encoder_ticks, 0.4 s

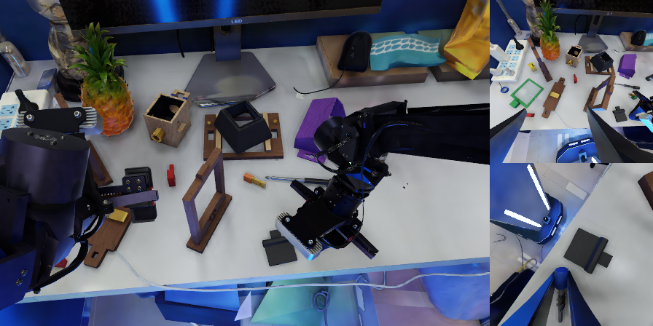R joints 8 114 72 -55 -24 -109, 309 -189 13, -20 39 -90, 91 42 -2, 16. L joints -41 84 69 -27 -24 -19, 371 99 213, 75 -12 -66, -15 -99 1, 88. Camera 71 -12 607, 59 -15 -80, -25 -97 0
2140,3345,2869,1424,1774,808,16,1585,3005,2833,1739,1772,1827,88

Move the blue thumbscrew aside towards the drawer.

2124,3328,2900,1362,1779,779,0,1585,3005,2833,1739,1772,1827,88
